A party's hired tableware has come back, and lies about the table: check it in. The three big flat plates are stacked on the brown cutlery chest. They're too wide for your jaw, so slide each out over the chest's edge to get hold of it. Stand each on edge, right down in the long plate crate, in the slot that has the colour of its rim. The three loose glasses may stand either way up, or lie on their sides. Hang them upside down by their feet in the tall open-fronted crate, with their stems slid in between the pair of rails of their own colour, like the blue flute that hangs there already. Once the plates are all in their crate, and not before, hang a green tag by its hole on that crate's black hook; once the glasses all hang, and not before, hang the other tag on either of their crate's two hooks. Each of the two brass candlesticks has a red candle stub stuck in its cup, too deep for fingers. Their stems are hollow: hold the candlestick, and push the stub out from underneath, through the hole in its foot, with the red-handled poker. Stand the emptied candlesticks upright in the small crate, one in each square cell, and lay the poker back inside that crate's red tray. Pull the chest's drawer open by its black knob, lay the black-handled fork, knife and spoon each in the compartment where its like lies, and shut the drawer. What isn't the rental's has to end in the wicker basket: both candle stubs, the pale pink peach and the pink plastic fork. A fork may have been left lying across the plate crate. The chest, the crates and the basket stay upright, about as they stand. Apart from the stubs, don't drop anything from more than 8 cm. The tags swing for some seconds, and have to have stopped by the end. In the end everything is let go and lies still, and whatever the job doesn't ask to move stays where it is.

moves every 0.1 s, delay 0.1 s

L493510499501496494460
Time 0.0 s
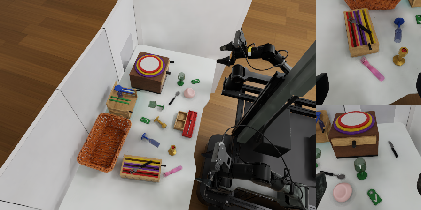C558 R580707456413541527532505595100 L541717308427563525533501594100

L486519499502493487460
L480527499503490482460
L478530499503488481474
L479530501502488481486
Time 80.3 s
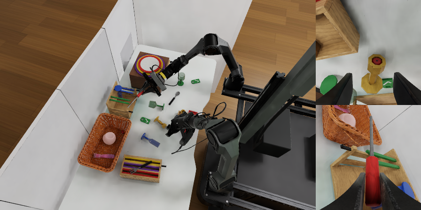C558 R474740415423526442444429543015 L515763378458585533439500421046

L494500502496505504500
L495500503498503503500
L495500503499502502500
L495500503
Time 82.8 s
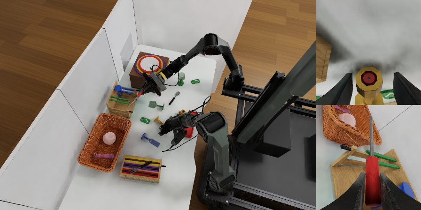C558 R474740415423526442444429543015 L506774381455584530434491425046

L502501502
L502500502
L502500502
L502500502
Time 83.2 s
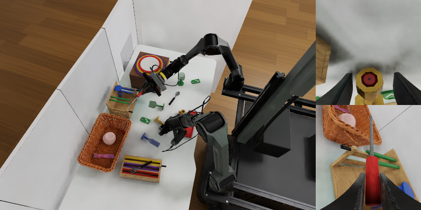C558 R474740415423526442444429543015 L506774381455584530434491425046

L502500501
hold
hold
hold
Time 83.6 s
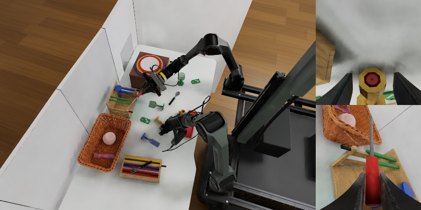C558 R474740415423526442444429543015 L507774382456584531434493425046

hold
R498499489 L500500500500499500460
R496498477499501500490 L500500500500500500460
R496498480 L500500500500500500468
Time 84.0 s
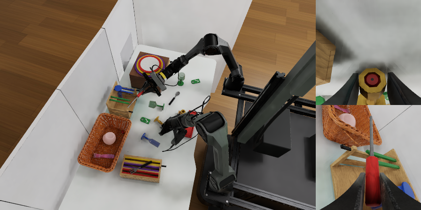C558 R474740414423526442444429543015 L507774382456584531434493425029

R496498487 L500500500500500500475
R497498495 L500500500500500500475
R496499502 L500500500500500500475
R496499502
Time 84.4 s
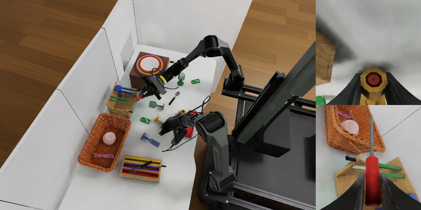C558 R474740409423525441443430543015 L507774382456584531434493425026

R496499502
R497499501 L499489500
L499479500500499500490
L499472498502496499490
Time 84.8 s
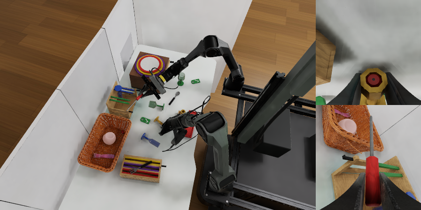C558 R473739409423525442444429544015 L507774381456585530434493425026

L498466499505492499490
L496465497508486498490
L496467494509482498490
L496469492510479497490
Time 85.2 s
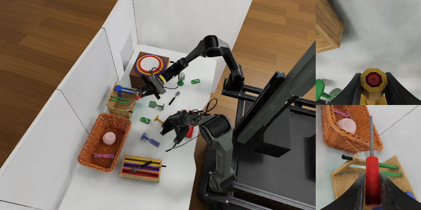C558 R473739409422525442444429544015 L507766380456585529443498418026

L497470490511478496490
L497472488511477495490
L498473487510477494490
L498475487510476494490
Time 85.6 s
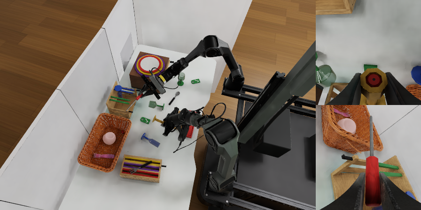C558 R473739409422525442444429544015 L506758378453584527464510407026

L498475487510476494490
L497474489510476494490
L496473491510477495490
L496473492511477494490
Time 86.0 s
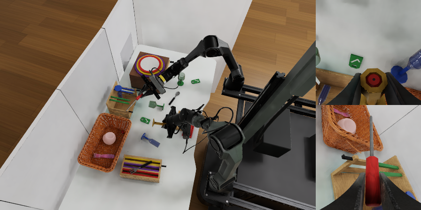C558 R473739409422525442444429544015 L506752373453586522490519402026

L496472493511477494490
L495472494512477494490
L495473494512477494490
L494474494512477494490
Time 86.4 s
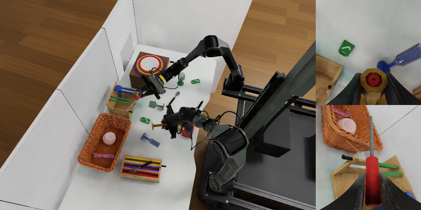C558 R473739409422525442444429544015 L505746370454587517518528406026

L494474494511477494490
L494474495511478494490
L494474495512478494490
L494475496512478494490
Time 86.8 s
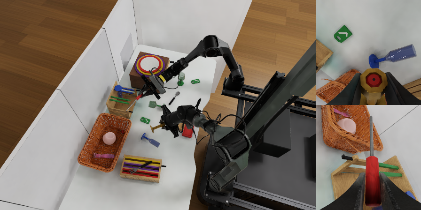C558 R473739409422525442444429544015 L504741367457589514543534416026

L494476496512477494490
L494476497512477494490
L493477496512478494490
L493477497512478494490
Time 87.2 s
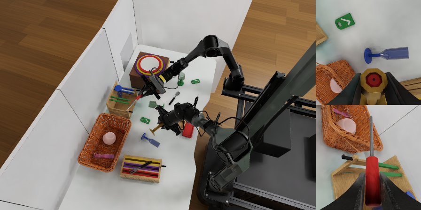C558 R473739409422525442444429544015 L502736365460591513565538434026

L493477497512478494490
L492478498512478493490
L492478498513478494490
L492480498513478494490
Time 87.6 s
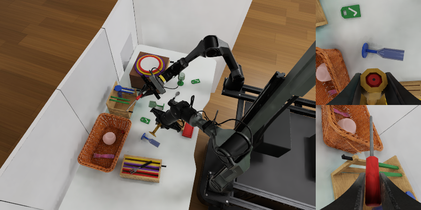C558 R473739409422525442444429544015 L500732364465593512582537456026

L492481499513478494490
L491481499512478494490
L491481500512478494490
L490483500512478494490
